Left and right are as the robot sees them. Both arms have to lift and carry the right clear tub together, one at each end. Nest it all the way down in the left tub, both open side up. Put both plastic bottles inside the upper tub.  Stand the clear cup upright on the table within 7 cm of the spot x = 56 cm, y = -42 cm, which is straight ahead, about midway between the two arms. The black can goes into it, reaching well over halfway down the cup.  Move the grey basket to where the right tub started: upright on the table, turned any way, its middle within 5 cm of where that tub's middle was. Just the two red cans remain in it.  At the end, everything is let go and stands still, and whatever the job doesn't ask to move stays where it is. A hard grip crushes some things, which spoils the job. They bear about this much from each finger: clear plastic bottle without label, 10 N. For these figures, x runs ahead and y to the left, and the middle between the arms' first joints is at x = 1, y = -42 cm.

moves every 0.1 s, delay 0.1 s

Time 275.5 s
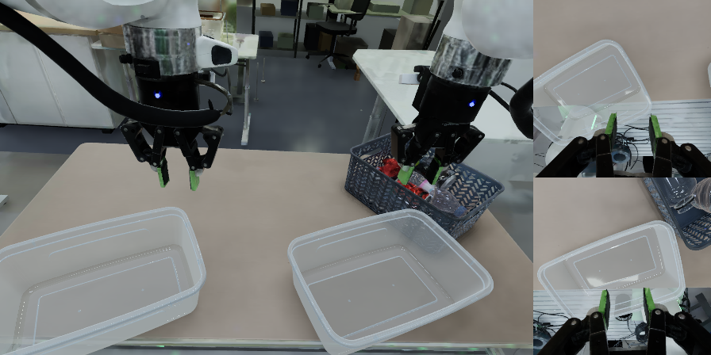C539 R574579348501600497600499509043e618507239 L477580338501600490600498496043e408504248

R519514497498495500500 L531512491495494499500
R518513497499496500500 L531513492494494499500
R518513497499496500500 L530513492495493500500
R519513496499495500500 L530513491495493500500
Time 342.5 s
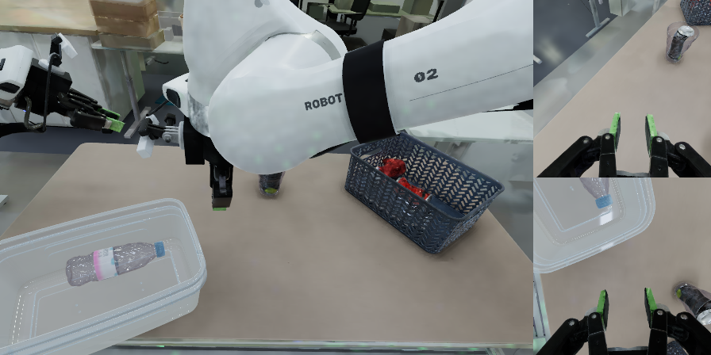C539 R491593350490598519489480597046e598502280 L428585396567560543554500416034e352525257

R532501508496506502500
R531501508496507502500
R532500509496507502500
R532500508496506502500
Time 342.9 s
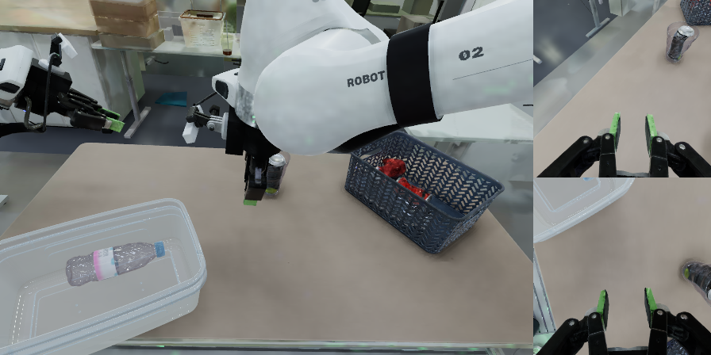C539 R504594354489598514500486599046e604501274 L428585396567560543554500416034e352525257

R533500507496506502500
R533500507496507502509
R533500507496507502509
R532500508496507502507
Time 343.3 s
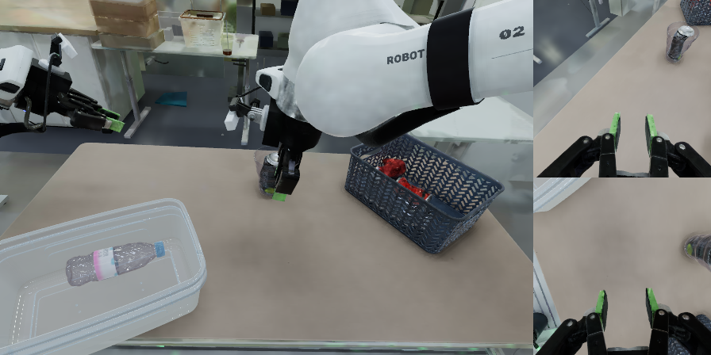C539 R518593357487599510510492599056e609500269 L428585396567560543554500416034e352525257

R533500508496507502500
R532500507496506502500
R532500507496506502500
R532500507496507502500
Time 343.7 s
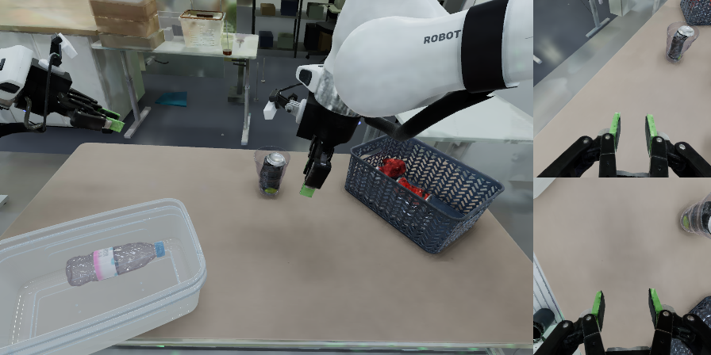C539 R531593361485599505521498598056e613500266 L428585396567560543554500416034e352525257

R532500508496507502500
R532500508496506502500
R532500508496506502500
R532500507495507502500
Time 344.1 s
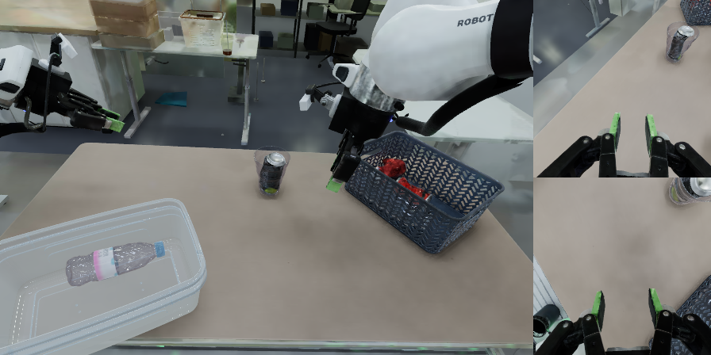C539 R545593365482598502531504595056e616500263 L428585396567560543554500416034e352525257

R532500507495507502500
R532499507496506502500
R532500508496506502500
R532500507496507502500
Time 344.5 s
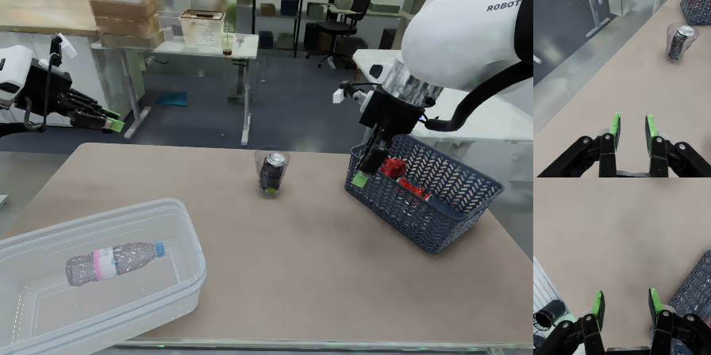C539 R559593368478598498541511591056e618500262 L428585396567560543554500416034e352525257

R531500508496507502500
R531499508496506502500
R531499508496506502500
R531499509496507502500
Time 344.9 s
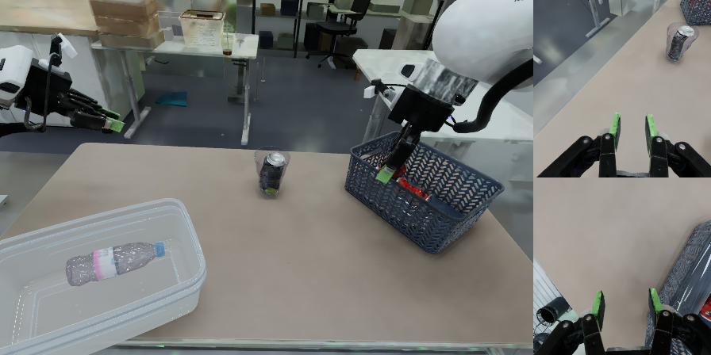C539 R573593372475597495550518585056e619500263 L428585396567560543554500416034e352525257

R531500509495507502500
R531500509495506502500
R531499509496506502500
R530499509496507502500
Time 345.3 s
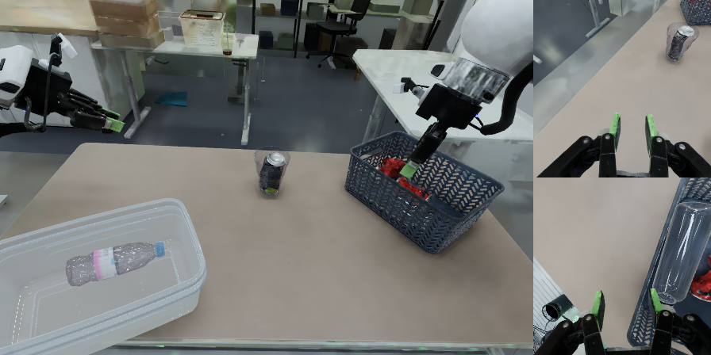C539 R586593375471595492558524578056e620500265 L428585396567560543554500416034e352525257

R531499508495507502500
R531499510495506502500
R531499510496506502500
R530499509496506502500
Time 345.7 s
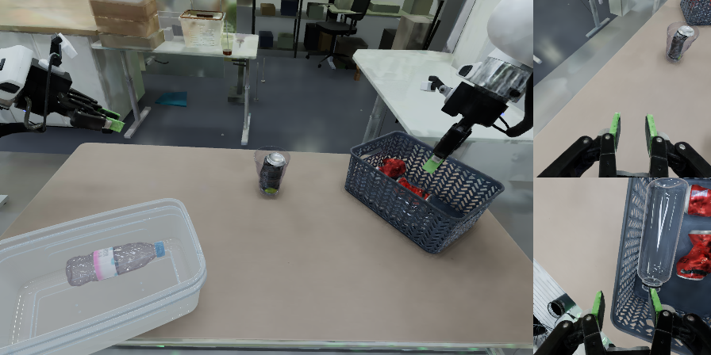C539 R600593379467594490565530569056e620500270 L428585396567560543554500416034e352525257

R531499508496507502500
R530504509495507502500
R528508508495506502500
R516507504497503502500
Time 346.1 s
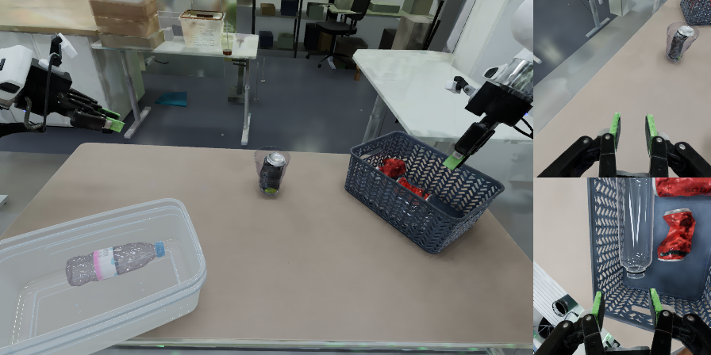C539 R613595382463592488571537560056e620500275 L428585396567560543554500416034e352525257

R506510500499502501500
R500514497499502500500
R502519497499502500500
R503514499499502501500
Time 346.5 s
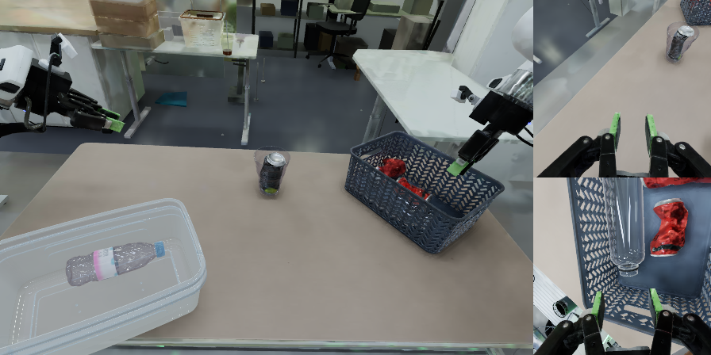C539 R615600382462592487572538557056e620500278 L428585396567560543554500416034e352525257

R500509499
R498507498
R497508498
R497508498
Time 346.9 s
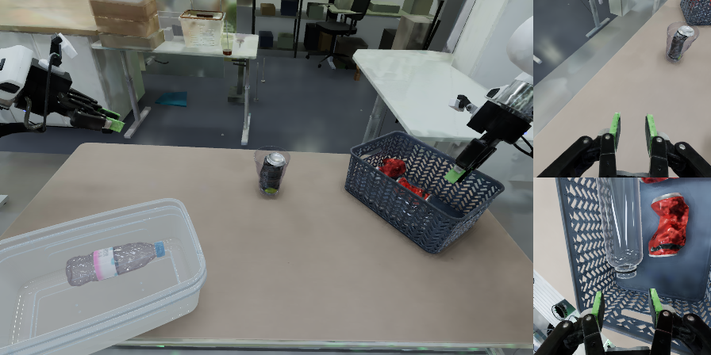C539 R615603381461591487573539557056e620500279 L428585396567560543554500416034e352525257

R498507498
R497508498
R498506499
R498503500
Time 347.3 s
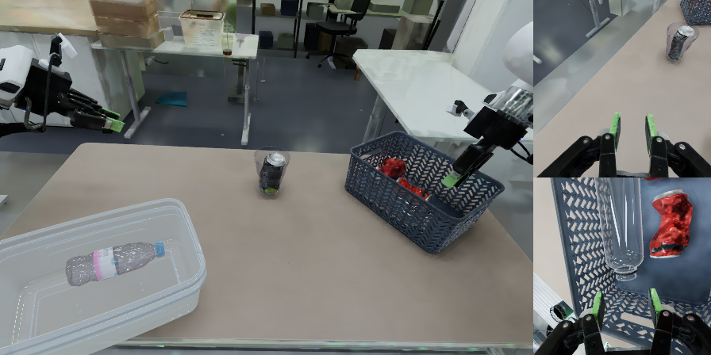C539 R614606380461591487573539557056e620500279 L428585396567560543554500416034e352525257

hold
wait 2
R496510497
R493520495
R491528493
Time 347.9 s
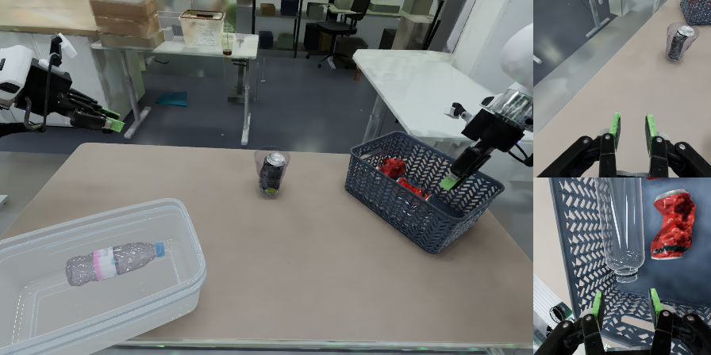C539 R613610379461591487573539557056e620501280 L428585396567560543554500416034e352525257

R491527494500499500500
R491525493
R491525493
R495515496
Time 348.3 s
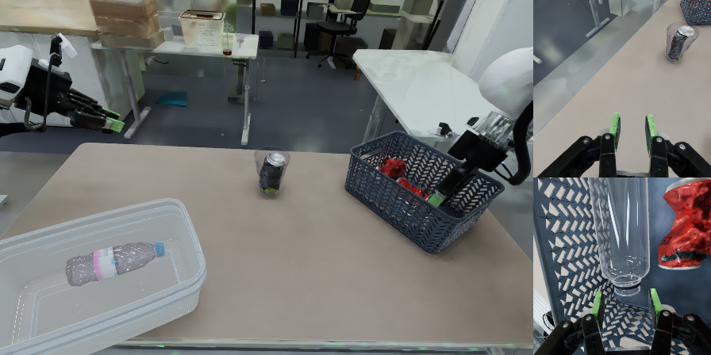C539 R609621376461591486572539557056e619501283 L428585396567560543554500416034e352525257

R496513497
R495512497500499500500
R494517495
R496511498
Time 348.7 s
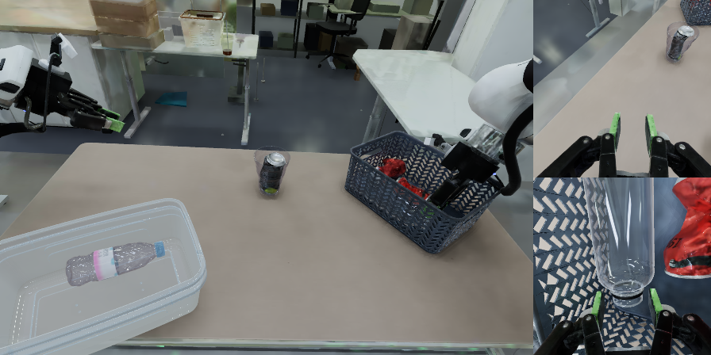C539 R607627375461591486572539558056e618501284 L428585396567560543554500416034e352525257

R498507499
R498507498
R497509497
R497508498
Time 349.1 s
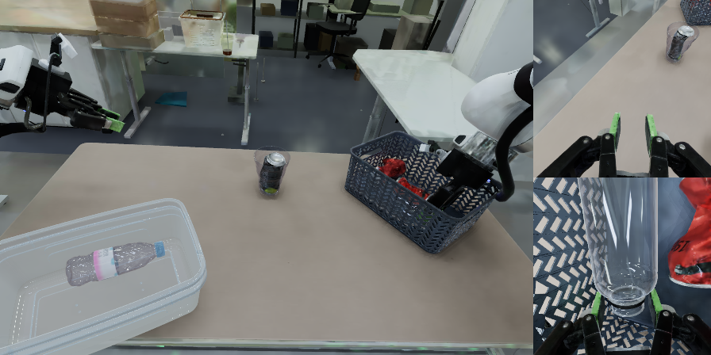C539 R606630374461591486572539558056e618501286 L428585396567560543554500416034e352525257

R497506499
R497507498
R498506498
R499504499
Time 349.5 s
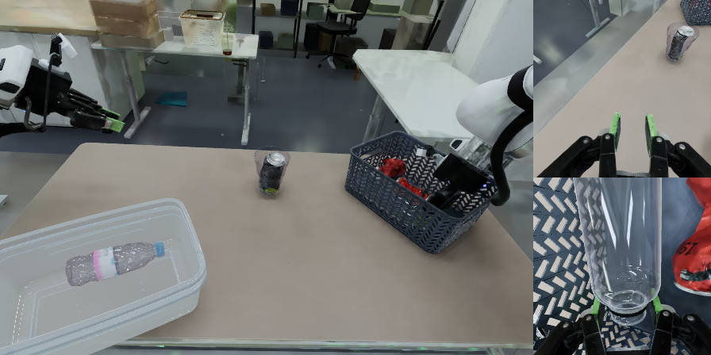C539 R605632374461591486572539558056e617501287 L428585396567560543554500416034e352525257

R499502500
R499501500500499500484
R500501500500499500484
R500501500500500500488
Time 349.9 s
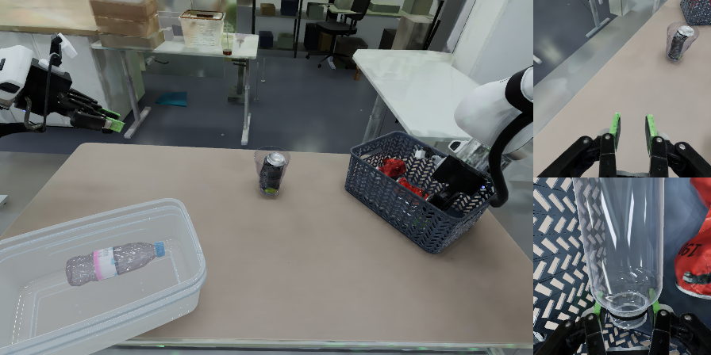C539 R605632374461591486571539558042e617501287 L428585396567560543554500416034e352525257

hold
hold
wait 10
R500489500
R500479500
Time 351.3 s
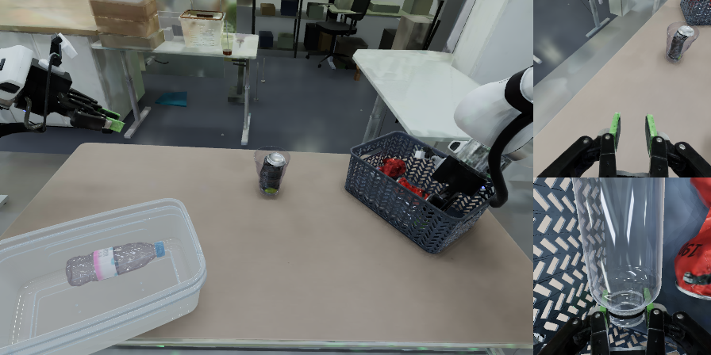C539 R605632374461591486572539558041e618501286 L428585396567560543554500416034e352525257

R501467500
R502465499
R503462500
R503458501
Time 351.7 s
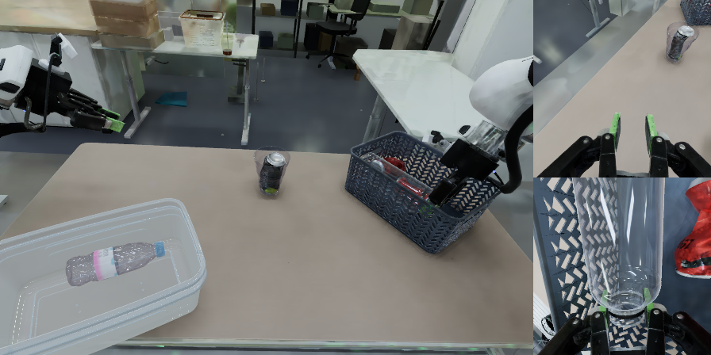C539 R605618374461591487572539558041e619500279 L428585396567560543554500416034e352525257

R504452502
R505451502
R506451502
R505451503
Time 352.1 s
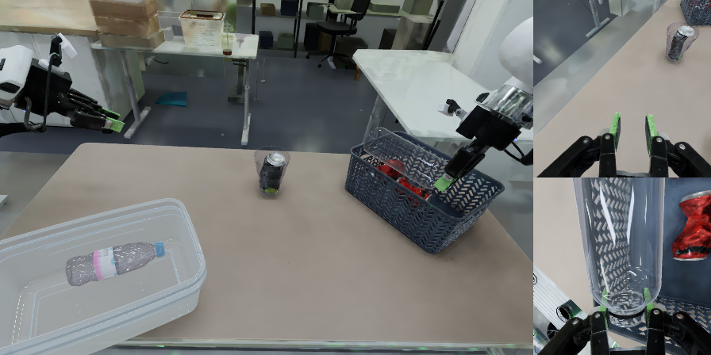C539 R607598376461591487571539558041e620500272 L428585396567560543554500416034e352525257

R505458502
R504466501
R503484499
R501494498
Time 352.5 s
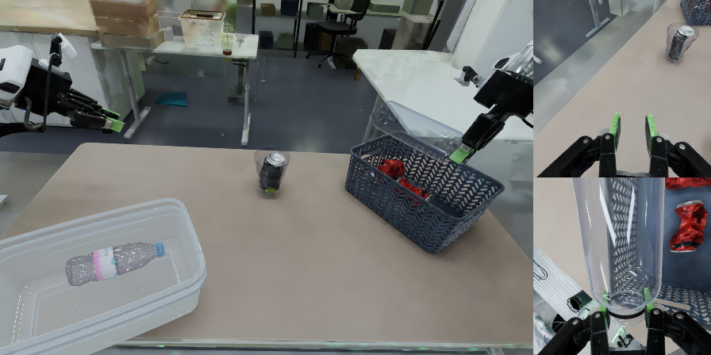C539 R609584377461591487571539558041e621500270 L428585396567560543554500416034e352525257

R501501498
hold
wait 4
R487500494500496500500
R473501488500493500500
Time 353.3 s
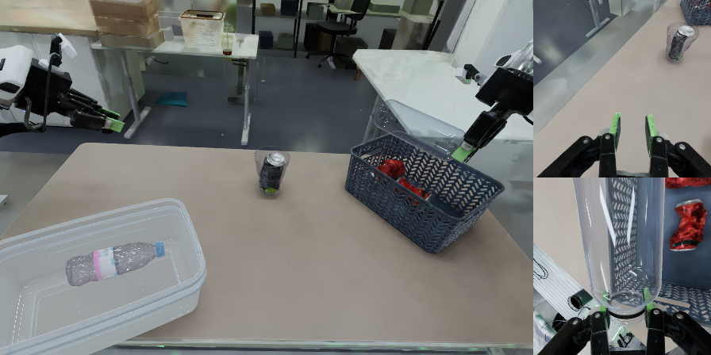C539 R608585376461591485570539560041e621500269 L428585396567560543554500416034e352525257

R465503486500492500500
R469503487501493500500
R471503489501493500500
R468503488501492500500
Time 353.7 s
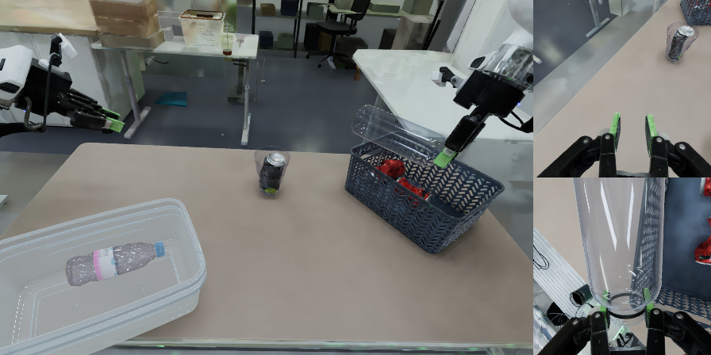C539 R594585371464591481562539568041e620500267 L428585396567560543554500416034e352525257

R467503488500492500500
R469504488500492501500
R470503488500493501500
R469503488500493500500
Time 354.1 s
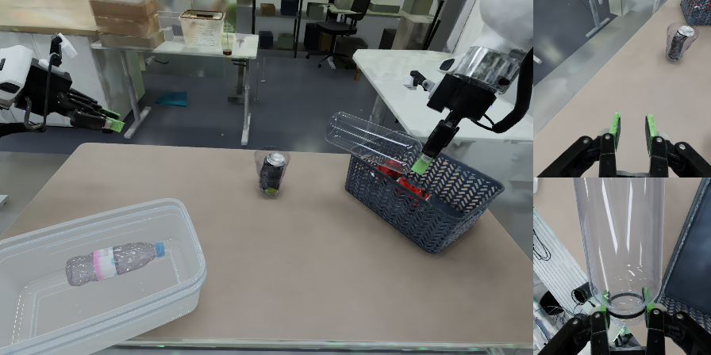C539 R580587366466591476553539575041e620500266 L428585396567560543554500416034e352525257

R468502488501492500500
R468503488501492500500
R469504488500493501500
R469504488500493501500
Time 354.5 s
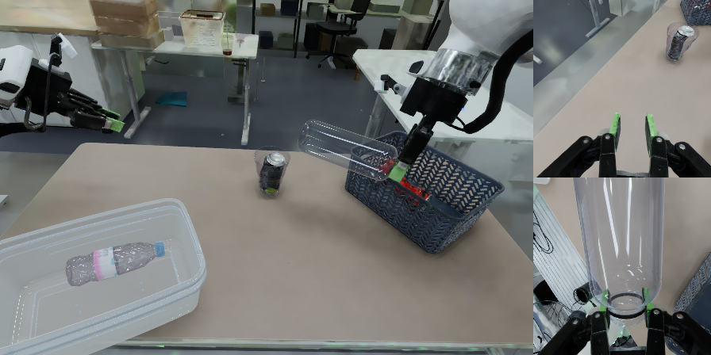C539 R567588360470591473544538581041e619500266 L428585396567560543554500416034e352525257

R468503489500492500500
R468503489500492500500
R468502489500492500500
R469503490500493501500
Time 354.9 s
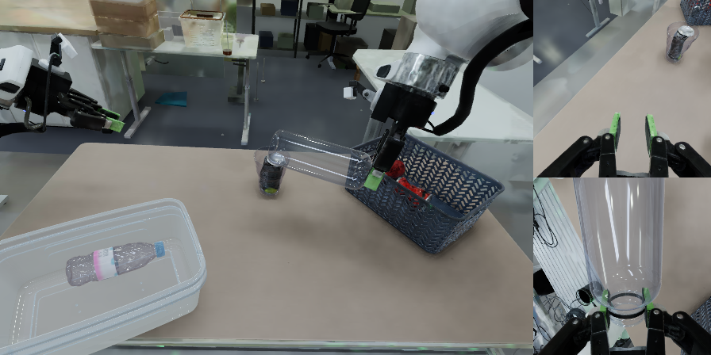C539 R554589355474592470534538586041e617500268 L428585396567560543554500416034e352525257

R468503489500492501500
R468503489500492500500
R468503489500492500500
R467502489500493500500
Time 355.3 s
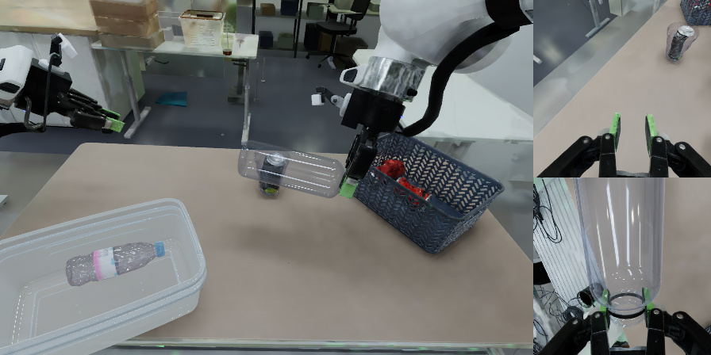C539 R541590350478592467523538590041e614500272 L428585396567560543554500416034e352525257

R468503489500493501500
R468503489500492500500
R468503489500492500500
R468502489500492500500
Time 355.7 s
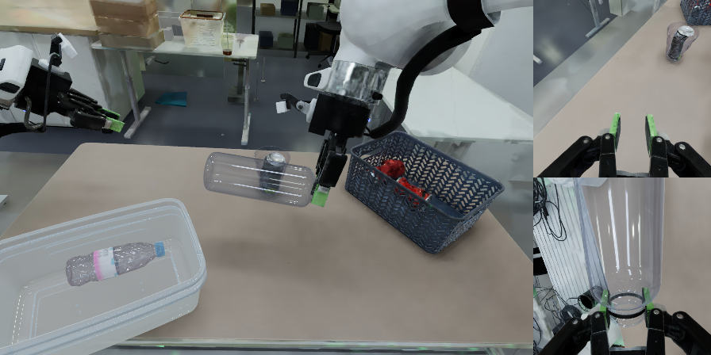C539 R527591345482592465511538592041e609500276 L428585396567560543554500416034e352525257

R469502489500493500500
R469502489500492500500
R468503489500492500500
R468504490500492500500
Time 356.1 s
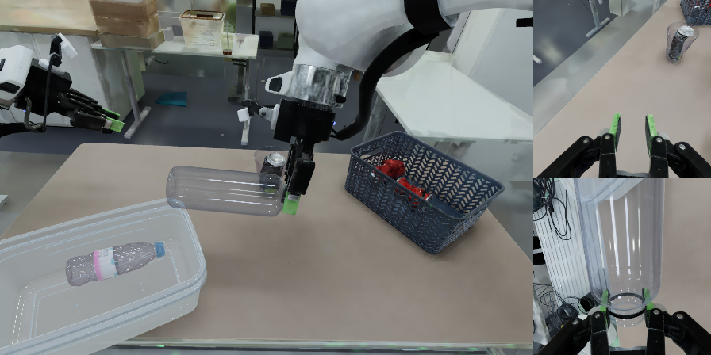C539 R514592340486592463500538593041e604501281 L428585396567560543554500416034e352525257

R469503489500492500500
R469502489500492500500
R469502489500492500500
R469503489499492500500
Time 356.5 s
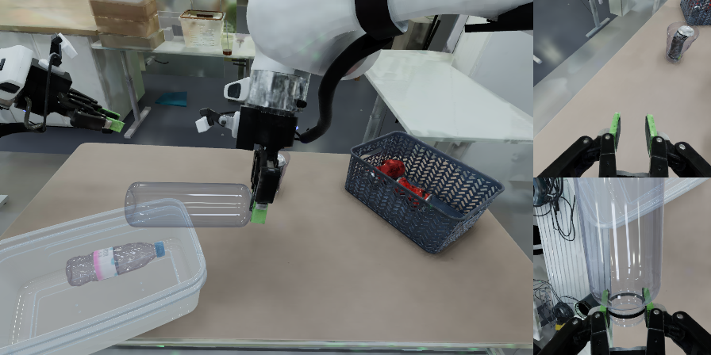C539 R501593336490592462489537592041e597503287 L428585396567560543554500416034e352525257

R469503489499492499500
R468502489500492499500
R468501489500492500500
R469502488500492500500
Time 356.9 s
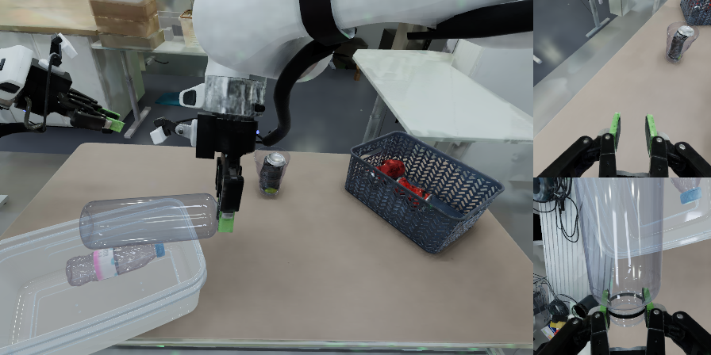C539 R488594331495592461478537590040e588507293 L428585396567560543554500416034e352525257

R470503489500492499500
R468503489500492499500
R481501493500496500500
R484501495500497500500
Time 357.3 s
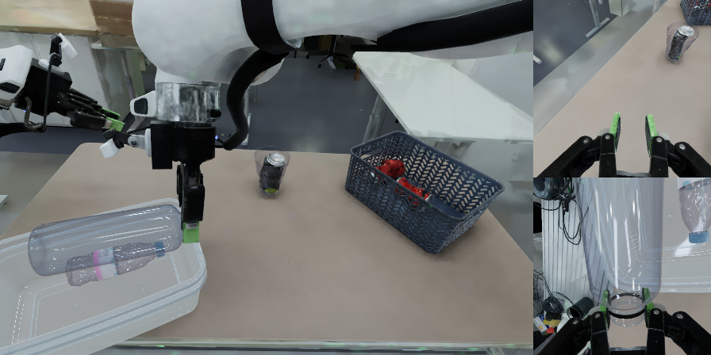C539 R476595326500592461469537587040e579512297 L428585396567560543554500416034e352525257

R485500495500495500500
R479501491500495500500
R487502496
R492500499500498500500
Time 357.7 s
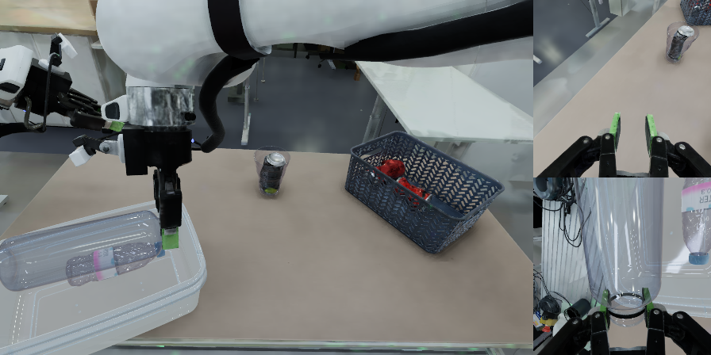C539 R470596324501592461464537586040e575515299 L428585396567560543554500416034e352525257

R492499497500497500500
R489502495499497499500
R491503497
R493501499500498500500
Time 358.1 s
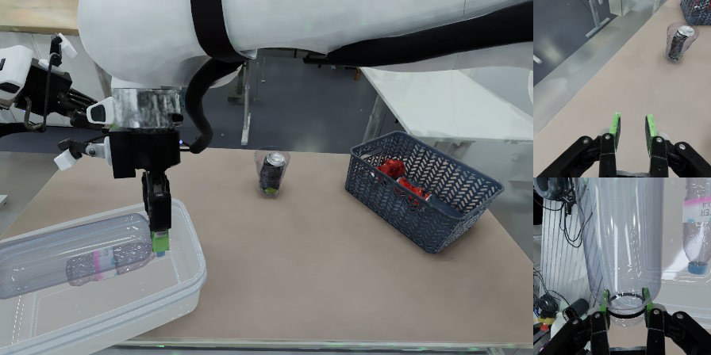C539 R467596323503592460462538584040e572518300 L428585396567560543554500416034e352525257

R493499497
R493500495500498500500
R493501498
R496501500
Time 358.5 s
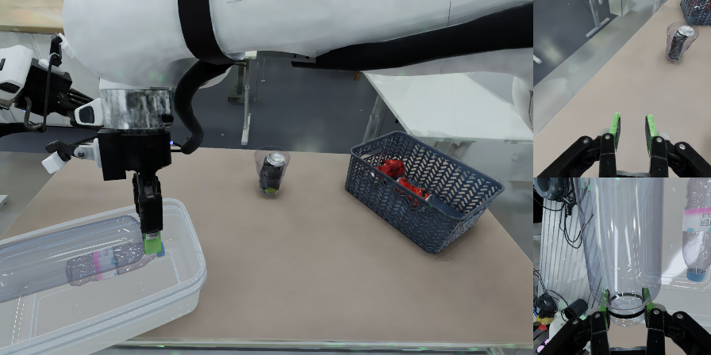C539 R464596322504592461459537583040e570519301 L428585396567560543554500416034e352525257

R498500500
hold
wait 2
R499511499
R499522499
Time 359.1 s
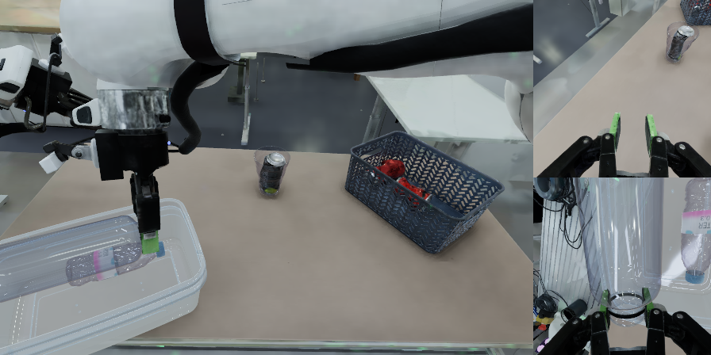C539 R464597322504592461459538583040e569520302 L428585396567560543554500416034e352525257

R499532500
R499533500
R499531500
R499530500
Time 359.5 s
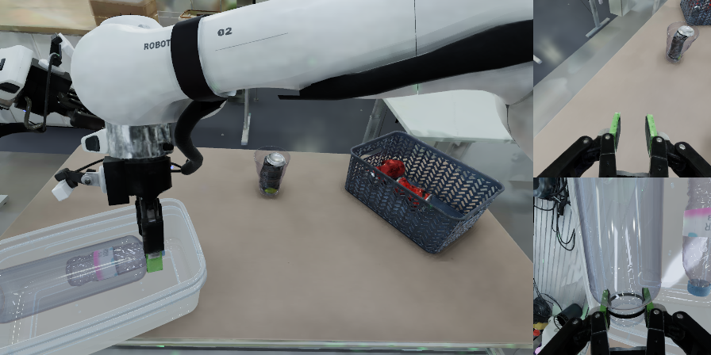C539 R463610322504592461460538583040e568522303 L428585396567560543554500416034e352525257

R500518501
R500515501
R500514501
R500519500
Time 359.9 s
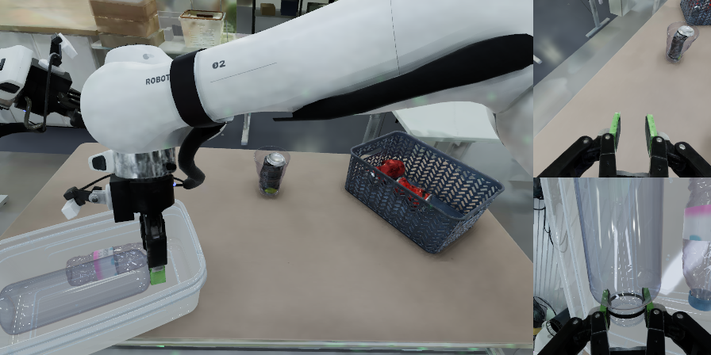C539 R464617322504592461460538583040e567523304 L428585396567560543554500416034e352525257

R499515500
R499509500
R499508500
R499510500
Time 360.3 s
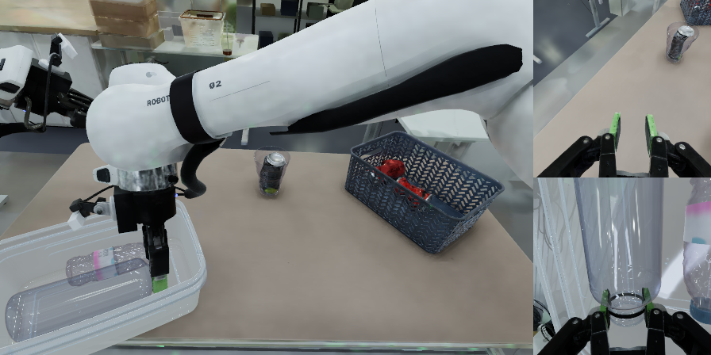C539 R463622322504592461460538583040e566524305 L428585396567560543554500416034e352525257

R499509501
R500507501
R500507500
R500508500
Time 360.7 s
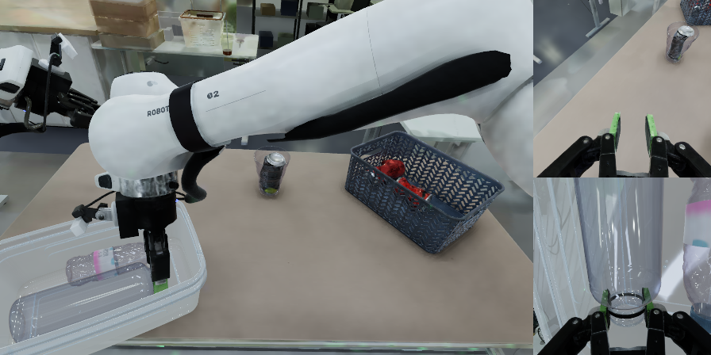C539 R463625322504592461460538583040e565525305 L428585396567560543554500416034e352525257

R499506500
R500502501
hold
hold
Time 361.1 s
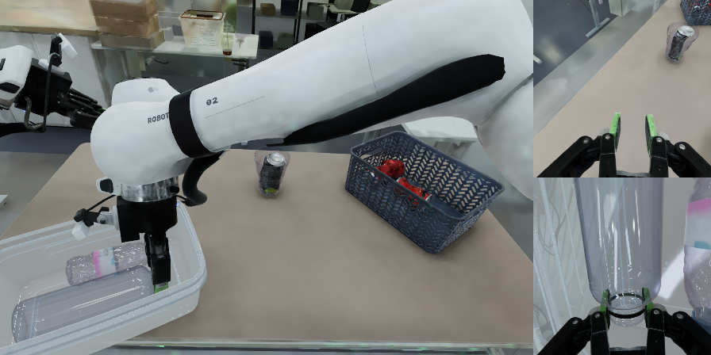C539 R463627322504592461460538583040e565525305 L428585396567560543554500416034e352525257

R500500500500500500516
R500499500500500500516
R500499500500500500513
hold
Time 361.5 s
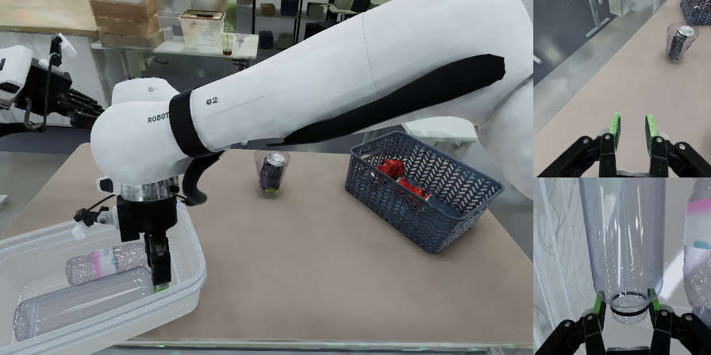C539 R463626322504592461460537583057e565525305 L428585396567560543554500416034e352525257

hold
hold
hold
R499490504
R499480509
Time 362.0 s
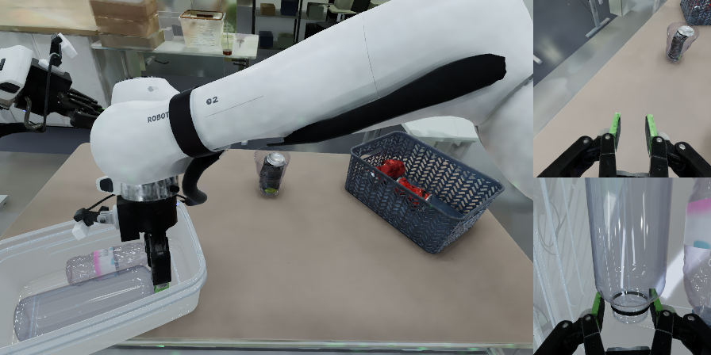C539 R463626322504592461460537583057e566525305 L428585396567560543554500416034e352525257

R499460511
R500450509
R502445505
R506447503500501500500
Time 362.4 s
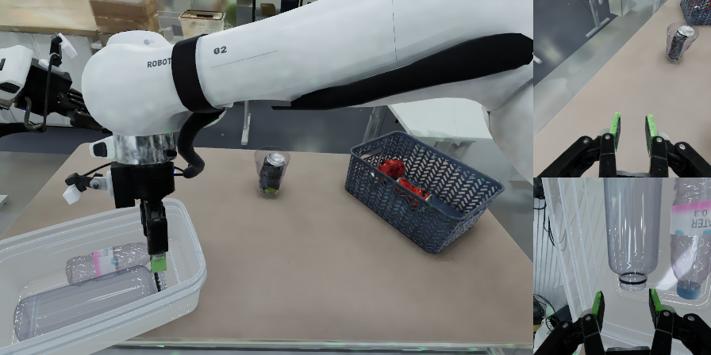C539 R464603326504592461459537584057e569522304 L428585396567560543554500416034e352525257

R515463508500504499500
R522475512501506499500
R527491515501506499500
R529497514502507499500
